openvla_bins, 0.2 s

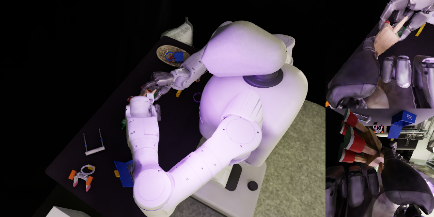R -76 -65 1030, -69 72 5, 66 60 46, 55, tips -55 -62 202, -53 -131 202, -25 -77 96, -5 -81 91, 14 -87 80. L -79 -17 984, -8 -59 80, 59 62 51, 80, tips -53 50 200, -54 143 199, -22 72 103, -2 75 100, 16 82 87. Camera 1045, 0 -51 -86

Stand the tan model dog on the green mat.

128 128 128 128 128 128 107 128 128 128 128 128 128 128 128 128 128 128 128 128 128 128 125 127 129 121 132 118 222 128 128 128 128 128 128 128 128 128 128 128 128 128 128 128
